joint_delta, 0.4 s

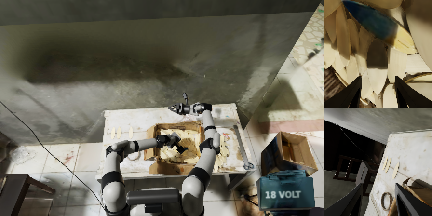R joints -56 23 -30 -42 70 57 -54, 609 -110 255, 31 91 -27, 31 -37 -88, 42. L joints -57 8 -84 -80 -27 16 -47, 450 -126 65, 24 -24 -94, -55 77 -34, 43. Camera -128 -41 1332, 57 -1 -82, -4 -100 -2

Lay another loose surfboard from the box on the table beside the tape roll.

R500500500500500500500501 L510484501524495496503501
